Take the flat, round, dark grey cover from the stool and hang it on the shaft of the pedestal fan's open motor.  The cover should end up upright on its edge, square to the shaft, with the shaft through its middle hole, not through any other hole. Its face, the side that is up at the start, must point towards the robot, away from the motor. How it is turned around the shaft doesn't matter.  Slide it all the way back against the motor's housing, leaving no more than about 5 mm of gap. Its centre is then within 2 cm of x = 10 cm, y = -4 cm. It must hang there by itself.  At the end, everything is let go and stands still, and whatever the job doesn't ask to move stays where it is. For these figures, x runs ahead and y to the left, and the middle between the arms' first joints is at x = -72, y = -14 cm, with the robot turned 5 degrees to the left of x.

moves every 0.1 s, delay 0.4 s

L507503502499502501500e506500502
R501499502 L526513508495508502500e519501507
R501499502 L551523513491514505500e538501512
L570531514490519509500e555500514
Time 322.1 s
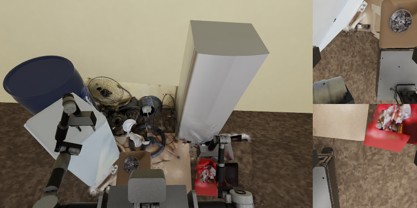C551 R596798362501600499600499503082e607785301 L395725380502600498600498501082e364727354

L581537511490522512500e566498513
L585539504492524514500e572496509
L577535500495523515500e570493503
L566529497498521515500e564491499
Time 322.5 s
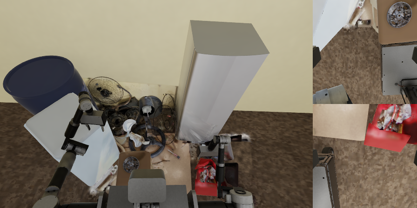C551 R596798362501600499600499503082e607785301 L415733386493599489598505482082e378726357

L550521496500516513500e550492496
L528512497500509508500e530495497
L510505498499504503500e510499498
L500502499
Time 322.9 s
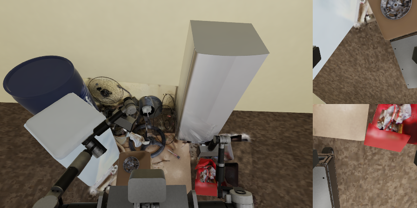C551 R596798362501600499600499503082e607785301 L448747387468594489583523450082e404724360

L498502499
L498503499
L498503500
L498502500
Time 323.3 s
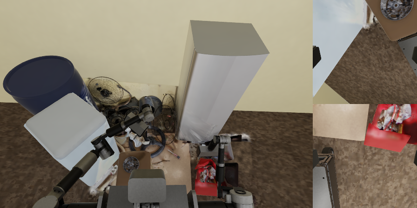C551 R596798362501600499600499503082e607785301 L456750387460592493577529444082e415723359

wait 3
L502508501500500498500e498506499
L507530504499501495500e496519495
L511558506497502491500e492536489
L514581506497502487500e488551481
L514597504498503486500e486561473
L512607500499504486500e485564465
L509609494501505487500e484564458
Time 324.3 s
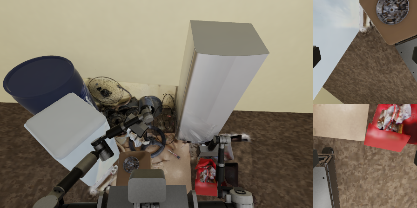C551 R596798362501600499600499503082e607785301 L459763389468594492578521441082e413732356

L505606488502506489500e484560453
L502596482502507491500e486551452
L498579481503506494500e488541456
L497559482502505496500e490529465
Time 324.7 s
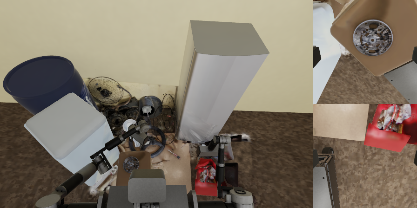C551 R596798362501600499600499503082e607785301 L466807391489599494577505436082e407755343

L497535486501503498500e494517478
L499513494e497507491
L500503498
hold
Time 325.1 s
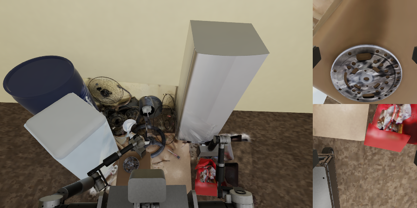C551 R596798362501600499600499503082e607785301 L466841385500600499570500429082e402773327

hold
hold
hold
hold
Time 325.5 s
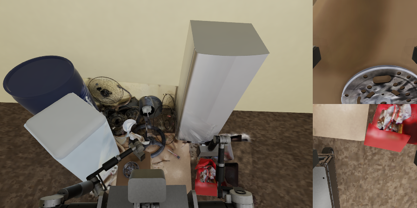C551 R596798362501600499600499503082e607785301 L466844383500600500570500429082e401776323

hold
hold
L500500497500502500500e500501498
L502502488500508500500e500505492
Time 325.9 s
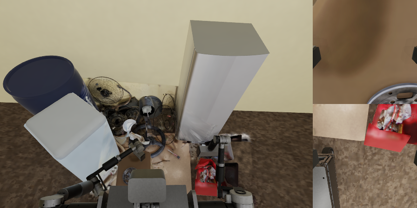C551 R596798362501600499600499503082e607785301 L466844383500600500570500429082e401776323

L505504477500515500500e501510485
L507505467499520501500e501513478
L508505460499524501500e502515474
L509504456500527500500e501517469
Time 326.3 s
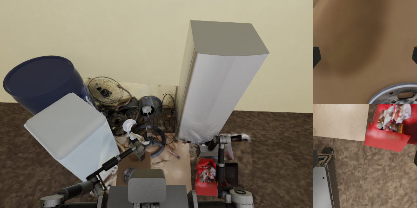C551 R596798362501600499600499503082e607785301 L466844382500600501566500425082e401778320

L509502454500527500500e501516466
L508500454499526500500e502514467
L508497458499523499500e502512469
L507496464499519499500e501510473
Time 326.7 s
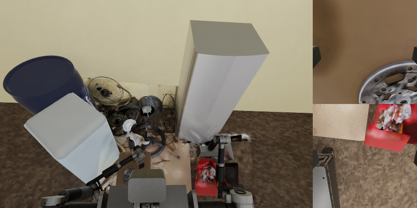C551 R596798362501600499600499503082e607785301 L469846366499600501534501406082e401783311

L504498472499515499500e501507479
L503499483499509499500e500504487
L501499493e500502495
hold
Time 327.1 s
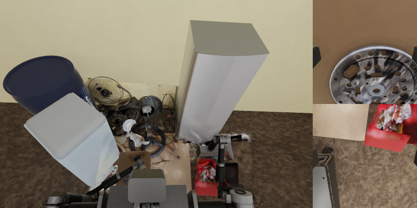C551 R596798362501600499600499503082e607785301 L472845349499600500499500400082e402788299

hold
hold
hold
R496499503502500500500 L500506501500499500484
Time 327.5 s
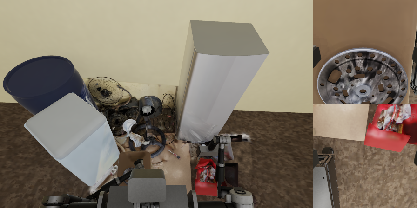C551 R596798362501600499600499503082e607785301 L473844345500600500491500400082e402790294

R492499505504499501500 L501512502500499500484
R493499503503499501500 L500510502500500500495
R493499504503499501500 L499510502500499500482e507502489
R490499506505499501500 L500512502500499500483e508503487
R492499503503500501500 L501509500500499500495
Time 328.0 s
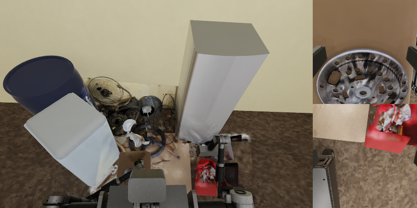C551 R595798363501600503600499503082e606785300 L473846345500600500491500400068e402790293

R493499503503499501500 L500507500
R492499505504499501500 L500507500
R491499505504499501500 L499506500
R490499505504499501500 L499504500
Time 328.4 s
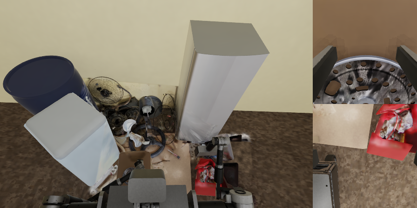C551 R591797365499600508600500504082e604786299 L473851346500600500492500400052e404791291

R490499505504499501500 L496501500e502501493
R491499505504499501500e502501497 L493500500e501502492
R490499505504499501500e503501496 L490501500
R491499505505499501500 L487500501
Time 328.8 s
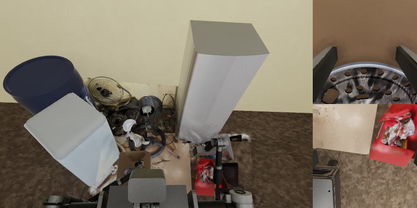C551 R588797367498599514600501506082e603787298 L473853346500600500493500400052e404791290

R490498505505499501500 L486500501
R491498505504499501500 L487500501
R490499505504500501500 L486501501
R490499505504500501500 L486501501
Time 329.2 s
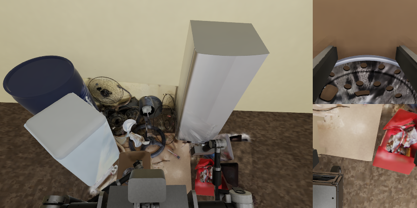C551 R584796370496598521600502507082e602787296 L469853347500600501493501400052e402791288

R490499505504499501500 L486500501
R490499505504499501500 L487500502
R490499505504499501500 L486501502e495501493
R490499505505499502500e503501495 L486500501e495501492
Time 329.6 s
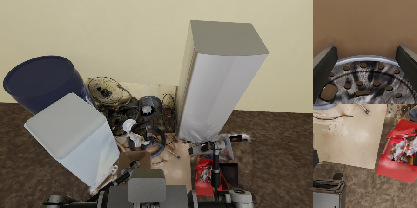C551 R579796372494596527600504509082e600788294 L463853347500600501493501400052e398792287

R490499505505499502500e504501494 L486500500
R492499504504499500500 L486500501
R490498505504499501500 L487500501
R490498506504499501500 L486500501
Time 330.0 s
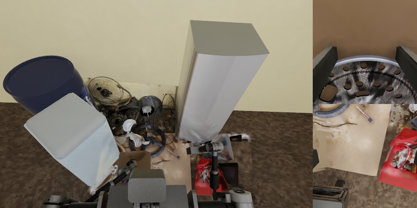C551 R574795375491593534599505510082e599789292 L457853347500600501493501400052e394792285

R490499505504499501500 L485501501
R490499505504499501500 L487501501
R491499504504499501500 L491500501
R491499504504499501500 L494500501
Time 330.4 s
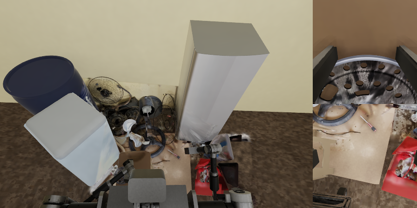C551 R571794377490591540599505512082e599790290 L451853348500600501493501400052e390792284

R490499505504499501500 L497494500
R490499505505499501500e503501494 L500488500
R494500503503499501500e505500496 L502492500
R495500502502499500500 L501495500498494496500
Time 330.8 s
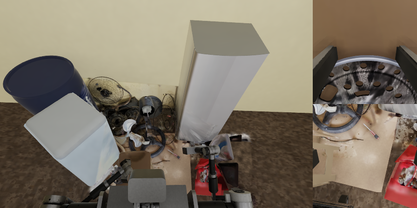C551 R567794380488588546599506514082e598790287 L447853348500600500493500400052e387792283

R492499504504500501500 L501493500496487493500
R490499504504499501500 L501491500496484492500
R491499504504499501500 L501491500496485492500
R491499505504499501500 L500492500496485492500
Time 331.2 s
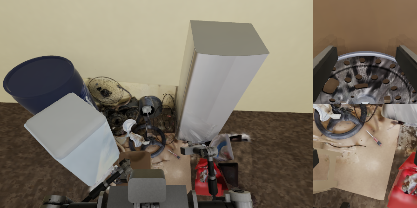C551 R563793382486585551599507516082e598791285 L448850348503600499496499400052e388792283

R491499505504499501500 L501492500496485491500
R491499505504499501500 L500494500496486490500
R490499504504499501500 L500495500496486490500
R490499504504499501500 L501496500496486490500
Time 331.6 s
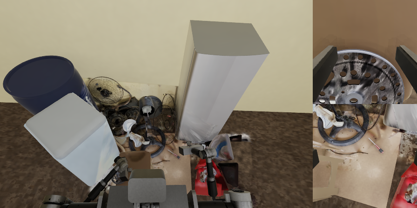C551 R559792384484581556598507517082e597791282 L447846348515599495519492402052e390793278

R491499505504499501500 L502496501497487489500
R491499505504499501500 L501497500496487488500
R491499504504499501500 L500497499496487488500
R491499504504499501500 L500497500496487489500
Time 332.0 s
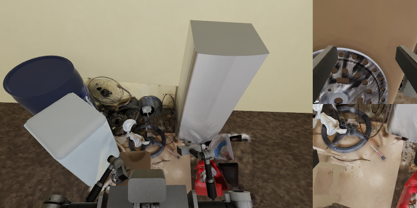C551 R555792387482577562598507519082e597792280 L448844348532595494537482409052e392793272

R491500505504500501500 L501497500496487489500
R491499505504500501500 L501497501496487489500
R490499504503499501500e502500497 L500498500496487489500e498499483
R490499505504499501500e503500497 L501497500496487488500e496498482
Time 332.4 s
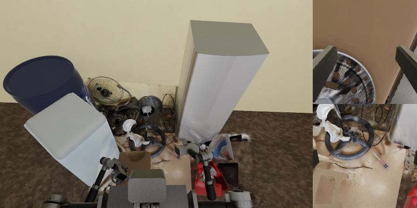C551 R551790389480572567597507521082e596792277 L449842348549587497549469419052e395793264

R490499505504499501500 L499497499496487489500
R491499505504499501500 L500497500496487489500
R491499505504499501500 L501497500496487488500
R491499504504499501500 L500498500496487489500e498497481
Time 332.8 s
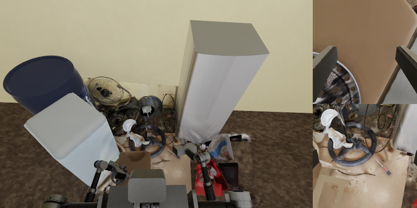C551 R547789392478567571597508522082e595793275 L450840348564576503557455431052e397793257

R491499504504499501500 L500498500496487489500e494497481
R491500504504499501500 L495499497496488488500
R491499505504499501500 L490499497496488487500
R490499505504499501500 L487500496496492491500
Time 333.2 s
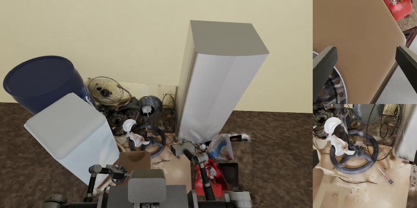C551 R543789394477562575597507524082e596793273 L451838349576564514560441446052e399792250

R490499505504499501500 L486501495497495494500e485498491
R490499505504499501500 L486501497498496494500e482498492
R490499505504499501500e493501493 L486502495497496494500
R490499504504499501500e492501492 L486502496498496494500
